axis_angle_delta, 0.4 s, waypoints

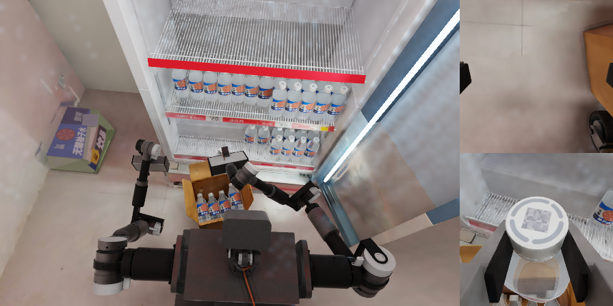R 488 78 618, 76 21 -61, 27 -96 0, 26. L 467 411 398, 1 -1 -100, 0 -100 1, 82. Camera -99 44 1679, 48 0 -88, 4 -100 2

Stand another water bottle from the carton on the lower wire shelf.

right position: 2.5 -4.7 1.1; rotation: 0.06 -0.24 -0.97 8.2; gripper: 0.0
